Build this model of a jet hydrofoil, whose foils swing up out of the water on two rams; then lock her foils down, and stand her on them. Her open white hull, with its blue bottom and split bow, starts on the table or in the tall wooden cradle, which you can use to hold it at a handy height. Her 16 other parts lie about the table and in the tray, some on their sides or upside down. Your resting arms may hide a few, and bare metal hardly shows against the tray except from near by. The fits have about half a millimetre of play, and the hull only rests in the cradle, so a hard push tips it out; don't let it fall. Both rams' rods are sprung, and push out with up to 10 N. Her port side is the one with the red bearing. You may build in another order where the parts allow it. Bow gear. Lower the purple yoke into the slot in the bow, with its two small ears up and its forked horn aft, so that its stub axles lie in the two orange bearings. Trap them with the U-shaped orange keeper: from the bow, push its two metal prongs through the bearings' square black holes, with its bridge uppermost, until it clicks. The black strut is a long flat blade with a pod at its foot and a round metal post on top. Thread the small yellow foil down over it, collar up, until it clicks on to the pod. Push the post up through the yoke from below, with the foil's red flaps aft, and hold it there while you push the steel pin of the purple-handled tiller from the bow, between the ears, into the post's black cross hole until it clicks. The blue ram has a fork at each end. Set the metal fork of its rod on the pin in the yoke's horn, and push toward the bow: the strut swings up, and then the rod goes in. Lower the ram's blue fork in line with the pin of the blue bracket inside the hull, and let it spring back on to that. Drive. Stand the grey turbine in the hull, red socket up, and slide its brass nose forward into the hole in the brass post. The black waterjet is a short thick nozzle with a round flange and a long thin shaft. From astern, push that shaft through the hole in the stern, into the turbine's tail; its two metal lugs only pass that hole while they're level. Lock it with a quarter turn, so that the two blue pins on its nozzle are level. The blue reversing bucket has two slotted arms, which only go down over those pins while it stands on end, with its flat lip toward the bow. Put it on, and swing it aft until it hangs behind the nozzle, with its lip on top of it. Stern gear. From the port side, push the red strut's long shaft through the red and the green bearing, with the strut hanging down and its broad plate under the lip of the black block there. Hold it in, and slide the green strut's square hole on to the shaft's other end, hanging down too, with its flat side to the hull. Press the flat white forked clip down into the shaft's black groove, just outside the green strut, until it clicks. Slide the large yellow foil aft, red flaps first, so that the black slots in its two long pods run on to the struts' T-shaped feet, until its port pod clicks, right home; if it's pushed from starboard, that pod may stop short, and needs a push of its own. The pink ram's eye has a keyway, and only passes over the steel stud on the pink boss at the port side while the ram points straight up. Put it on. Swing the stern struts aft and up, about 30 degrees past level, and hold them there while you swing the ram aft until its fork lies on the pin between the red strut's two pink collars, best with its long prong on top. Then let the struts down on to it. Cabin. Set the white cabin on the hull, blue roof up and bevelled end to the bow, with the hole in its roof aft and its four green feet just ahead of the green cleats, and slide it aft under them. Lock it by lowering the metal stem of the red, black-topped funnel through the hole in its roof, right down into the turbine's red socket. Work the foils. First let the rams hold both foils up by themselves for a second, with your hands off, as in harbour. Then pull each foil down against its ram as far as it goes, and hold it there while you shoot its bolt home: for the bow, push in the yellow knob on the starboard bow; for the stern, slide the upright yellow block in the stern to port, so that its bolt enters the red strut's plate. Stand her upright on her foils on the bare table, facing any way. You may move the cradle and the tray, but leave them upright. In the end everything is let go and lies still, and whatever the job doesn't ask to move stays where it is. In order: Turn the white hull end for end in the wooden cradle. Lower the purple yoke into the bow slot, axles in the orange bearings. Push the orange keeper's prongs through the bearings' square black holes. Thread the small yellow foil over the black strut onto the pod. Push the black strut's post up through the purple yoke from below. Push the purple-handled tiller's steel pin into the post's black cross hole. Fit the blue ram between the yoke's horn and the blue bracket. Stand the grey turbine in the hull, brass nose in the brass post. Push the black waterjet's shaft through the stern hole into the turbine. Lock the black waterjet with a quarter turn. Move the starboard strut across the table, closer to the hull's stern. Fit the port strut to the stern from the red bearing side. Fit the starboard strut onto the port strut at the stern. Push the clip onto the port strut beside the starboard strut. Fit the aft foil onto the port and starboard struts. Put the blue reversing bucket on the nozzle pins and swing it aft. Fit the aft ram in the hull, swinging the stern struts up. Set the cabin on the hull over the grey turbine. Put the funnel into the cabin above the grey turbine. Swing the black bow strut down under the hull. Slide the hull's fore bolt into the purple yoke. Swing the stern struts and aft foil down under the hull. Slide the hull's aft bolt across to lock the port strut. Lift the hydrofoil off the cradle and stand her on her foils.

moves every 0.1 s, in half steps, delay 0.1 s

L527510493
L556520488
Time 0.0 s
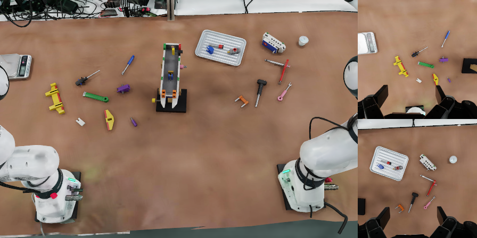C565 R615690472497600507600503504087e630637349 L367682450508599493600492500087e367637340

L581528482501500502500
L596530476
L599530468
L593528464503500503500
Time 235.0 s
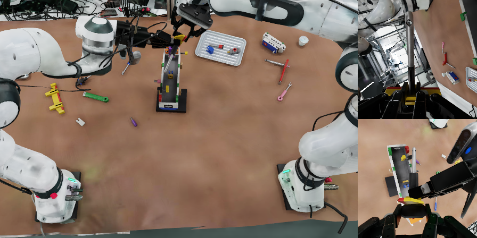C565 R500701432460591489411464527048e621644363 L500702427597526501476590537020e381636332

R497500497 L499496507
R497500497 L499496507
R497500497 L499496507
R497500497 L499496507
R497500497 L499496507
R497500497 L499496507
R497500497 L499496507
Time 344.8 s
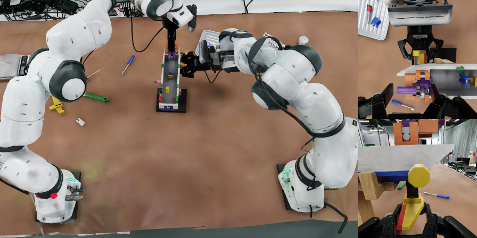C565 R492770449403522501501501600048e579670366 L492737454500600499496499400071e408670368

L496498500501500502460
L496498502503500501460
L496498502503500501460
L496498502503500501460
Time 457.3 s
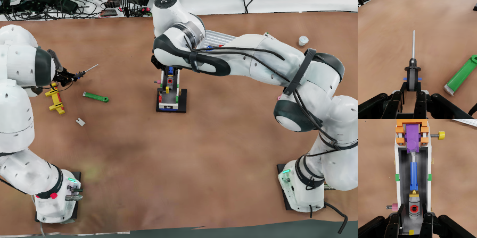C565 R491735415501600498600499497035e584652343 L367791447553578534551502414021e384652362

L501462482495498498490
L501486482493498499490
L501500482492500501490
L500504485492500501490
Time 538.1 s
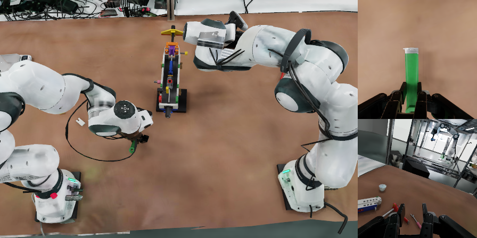C565 R591730449594534510520471406036e589654357 L450794360497600505596504472023e385637334

R523580545519532527500 L542536502493500492490
R521580546519532527500 L541526511495500493490
R521580547519530527500 L540512514
R522580549519530527500 L538502515
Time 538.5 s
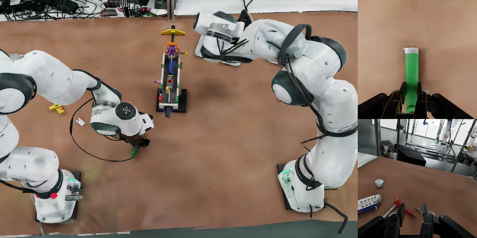C565 R598741455590544500510479403036e590657363 L451801358498600500596502472023e386642346

R522578549519530527500 L536498515
R523578551519532527500 L535496516
R521578552519532527500 L535494516
R522576554519530525500 L535494516
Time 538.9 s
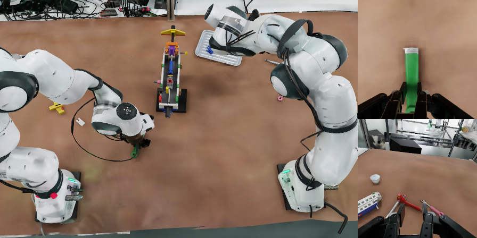C565 R606752461584554491499486401036e592660370 L452802358498600500596502472023e387643348

R520576554519530525500 L534494514
R520578554519530525500 L532496515
R520576554521532524500 L532496515
R521576556521532524500 L532496515
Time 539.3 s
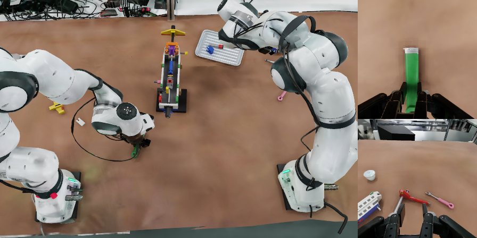C565 R613763467575564484487491401036e595664376 L452802358498600500596502472023e387643348

R522576558521532524500 L534496514
R520576561519530525500 L534496514
R520576559519530525500 L529496512
R516572556517528521500 L523498510
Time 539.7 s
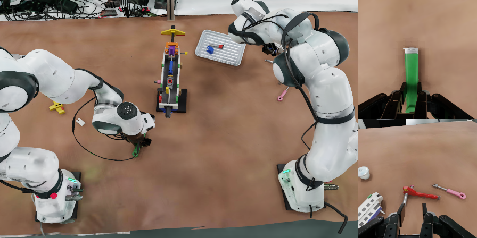C565 R621773474565574480475495403036e600668383 L453801359499600500596501472023e387643348

R512564551516526519500 L521498509
R503556544515522516500 L520498507
R488538535513516512500 L520498507
R482532525510512509500 L521498509
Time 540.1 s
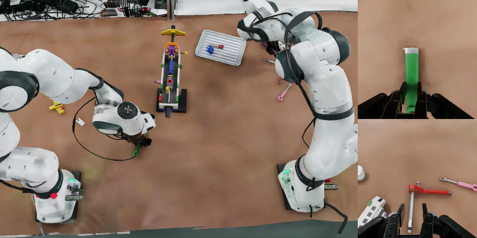C565 R628782479556579477466497406036e604673388 L453801359499600500596501472023e387643348

R479528517509510505500 L521498509
R480528515509508505500 L521498509
R482530514509508505500 L520498507
R485530510507508506500 L520498507
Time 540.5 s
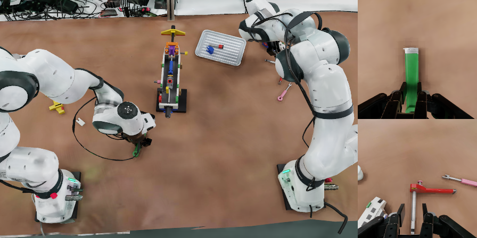C565 R629785480555580477464498407036e604674389 L453801359499600500596501472023e387643348

R486528508507508506500 L517500506
R488528507507508506500 L515500505
R486526508507508506500 L513500505
R483522505507506506500 L513500505
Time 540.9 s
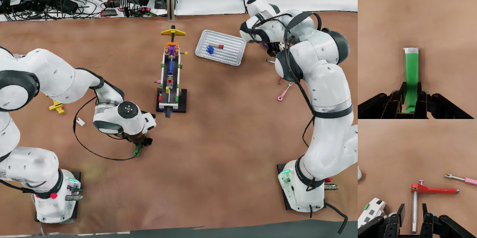C565 R631788480554581477463498407036e605675390 L454801359500600500596500472023e387643348

R479516506506506504500 L513498505
R476512505506506504500 L513498505
R476510505506506504500 L513498505
R477508507506506504500 L513498505
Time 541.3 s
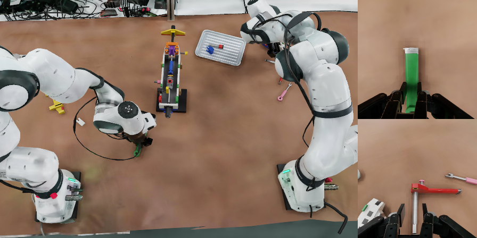C565 R631789480554581477463498407036e605676390 L454801359500600500596500472023e387643349

R477508507506506504500 L513498505
R477508507506506504500 L510500504
R477508507506506504500 L507500501
R477508507506506504500
R481508506506506504500
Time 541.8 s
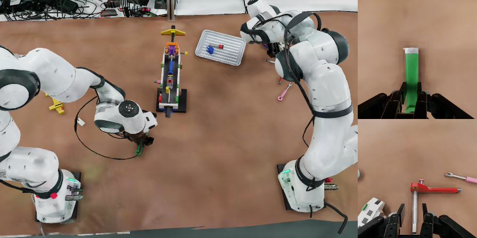C565 R630790480554581477463499407036e605676390 L456801360501600500596499472023e387644349

R487504505505504502500
R491502506
R494500502
R496500502
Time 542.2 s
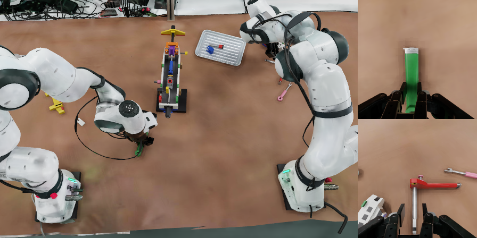C565 R629790480552583478461500408036e605676390 L456801360501600500596499472023e387644350

R496500502
R496500502
R496500502
R496500502
R496500502
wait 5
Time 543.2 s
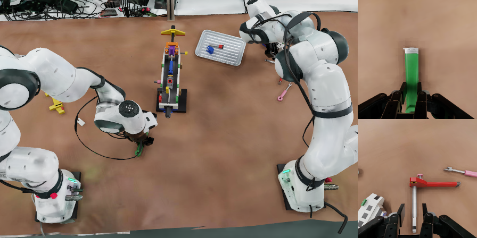C565 R628790480552583478461500408036e605676390 L456801360501600500596499472023e387644350

hold
hold
hold
hold
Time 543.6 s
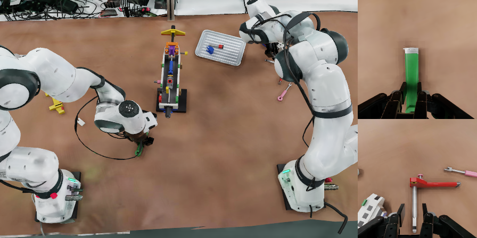C565 R628790480552583478461500408036e604676390 L456801360501600500596499472023e387644350

hold
L498504501
L498506501
L500510500
L500512500
L499514498
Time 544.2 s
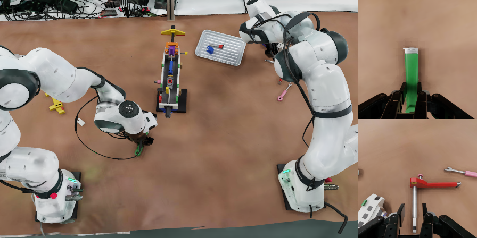C565 R628790480552583478461501408036e604676390 L456801360500600500596500470023e387644350

L501516497
L503514497
L503510497
L505506496
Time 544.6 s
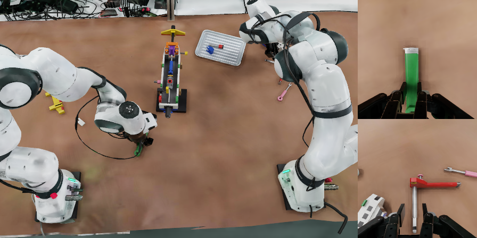C565 R628790480552583478461501408036e604676390 L455803360500600500595500470023e387645351

L504504498
L504504498
L504504498
L504504498
L503504497
L503504497
L503504497
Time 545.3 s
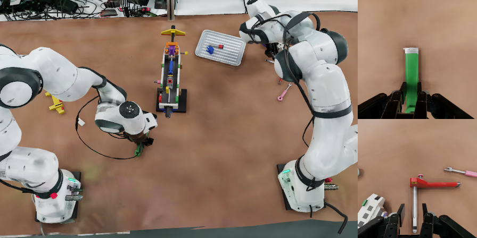C565 R628790481552583478461501408036e604676390 L455803360500600500596500471023e388645351

L504504498
L502504499
L504504498
L504502498
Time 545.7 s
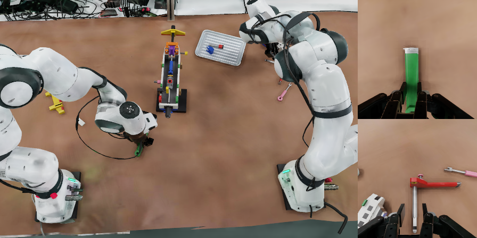C565 R628790481552583478461501408036e604676390 L455803360500600500596500471023e388645351

L503502497
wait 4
R513516495
R525532488497500499500
R525532488
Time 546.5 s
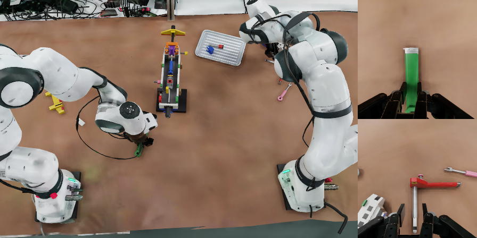C565 R629791481552582478461501408036e604676390 L455803360500600500596500472023e388645351

R528538484
R528538484
R526534483
R524530484
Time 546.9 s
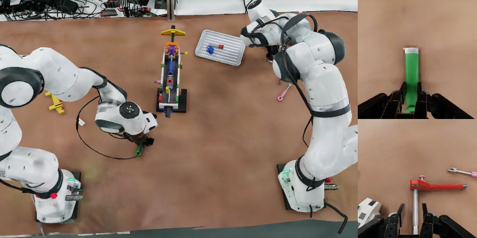C565 R632796480553582477461500408036e604679392 L456803360500600500596500472023e388645352

R521524483
R517520484
R514516486
R514516486
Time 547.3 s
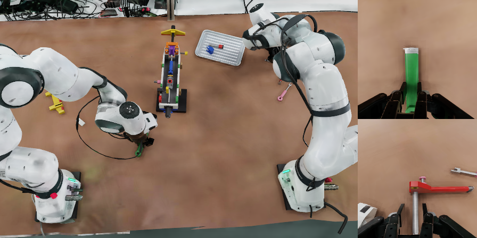C565 R635800479553582477460500408036e605680392 L456803360501600500596499472023e388645352

R514516486
R514516488
R513512488
R509508490
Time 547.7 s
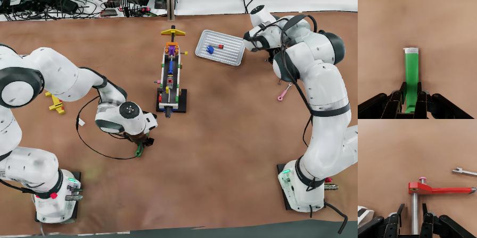C565 R636802478553582477460500408036e605680393 L456803360501600500596499472023e388645352

R507504491
R504502490
R504502490
R504500490
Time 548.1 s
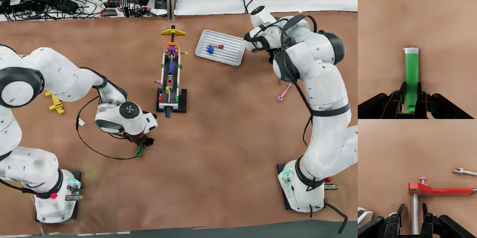C565 R636803478553582477460500408036e605680393 L456803360501600500596499472023e388645352

R503500492
R503498492
R503498492
R503498492
R503498492
R503498492
R503496492
R501496493
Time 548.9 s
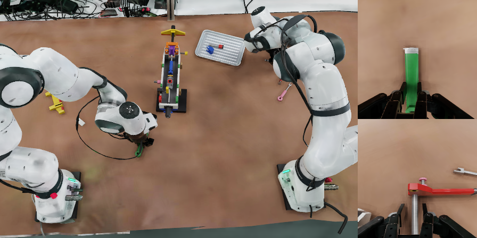C565 R637803478553582477460500408036e605680393 L456803360501600500596499472023e388645352

R501496493
R499496492
R499496492
R499496492
R499496492
R499496492
R499496492
R498496494
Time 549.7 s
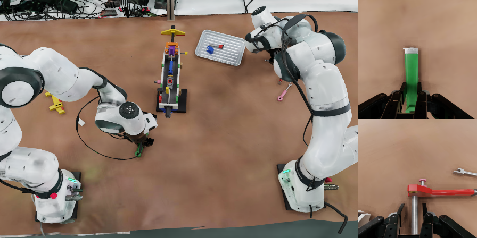C565 R637803477553582477460500408036e606680393 L456803360500600500596499472023e388645352

R499496498
hold
R500496504
R500496504
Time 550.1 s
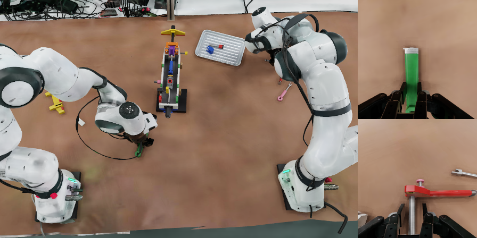C565 R637803476552582477461499408036e606679393 L456803360500600500596499472023e388645352

R500496504
R500496504
R500496504
R500496504
R500496504
R500498504
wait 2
R501500502499500498463
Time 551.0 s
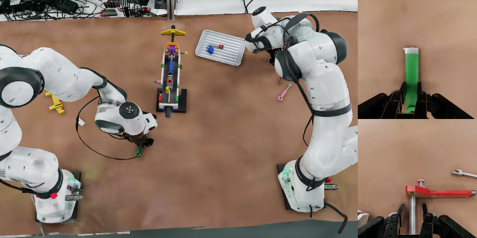C565 R637802476552582477461500408036e606679392 L456803359500600500596499472023e388645352

R501500502499500498463
R501500502499500498464
R501502502500500500480
R501502502500500500487
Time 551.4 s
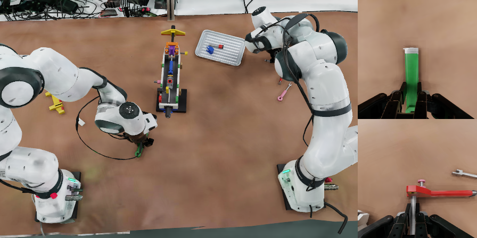C565 R637802477553582478461500408012e606679392 L456803359500600500596499472023e388645352

R501502502500500500487
R501502502500500500487
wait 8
R499494503 L501500502503500501514
R498488501 L501500502503500501512
R498470501 L501500502503500501512
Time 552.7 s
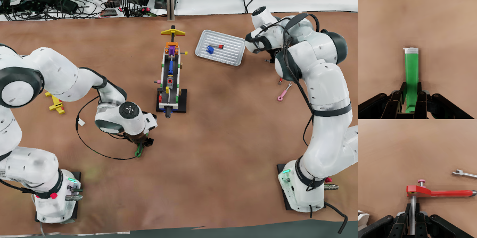C565 R637802477552582478461500408012e606679392 L455803360500600500596500472026e388645352

R498454501 L501500502503500501506
R494410496500496500490 L501452502
R488372487499494498490 L500406504
R471374466502484499490 L484394530500498506500
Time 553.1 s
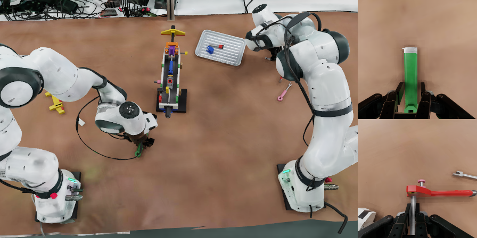C565 R637797479553582479462501407012e606676391 L457802359501600498596498473035e387644350

R452392446504474498490 L455404564505494513500e471442369
R443424430504470498490 L435432578508492519500
R439450424504468500490 L433460585501488519500
R443464424504468500490 L446474580493484516500
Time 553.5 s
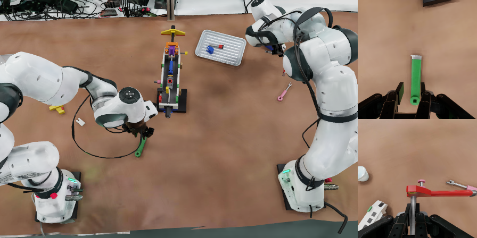C565 R631782477555583488474503403012e607664383 L454788366497600499597503477035e382637337

R449466428506468500490 L462478582487482512500
R468472444506478500490 L483482559484488504500
R467470445507478501490 L499468550481490497500
R465466445509478501490 L513452542477490490500
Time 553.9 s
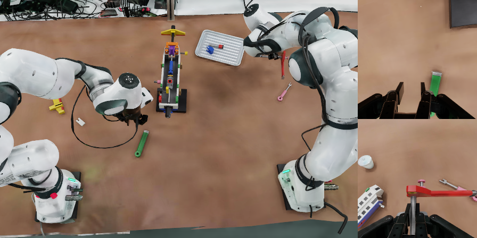C565 R623778470556583499491505400012e606655373 L447785379489599498599510486035e380637336

R458462444512474502490 L518436549473488487500
R467470451509482501490 L517446536480492489500
R465468445510482503490 L528438532482494483500
R464466448510480503490 L538430519482496477500
